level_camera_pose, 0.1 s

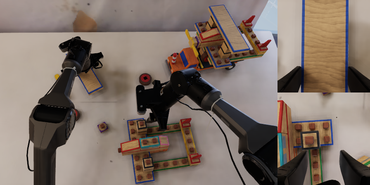R 33 715 312, -38 92 -1, -8 -2 100, 44. L -225 791 540, -18 94 29, 86 0 51, 63. Camera 845, 0 88 48, 100 0 0
R508679328462592499492498600044 L444698385482594529586500551063

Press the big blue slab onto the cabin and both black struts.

R519667345456588518522492597046 L462687377486593533589498546023
